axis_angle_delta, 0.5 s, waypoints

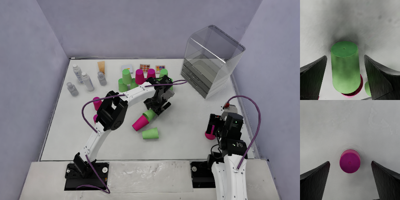R 187 -340 114, 75 -14 -64, -18 -98 0, 74. L 322 -26 26, 10 -11 -99, -74 -67 0, 69. Camera -168 1 946, 53 -1 -85, -1 -100 0

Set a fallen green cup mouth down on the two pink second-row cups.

right position: 0.0 0.1 0.0; rotation: -0.02 -0.98 -0.21 0.3; gripper: 7.4
left position: 0.0 0.0 -0.1; rotation: -0.36 -0.73 0.58 0.8; gripper: 2.8
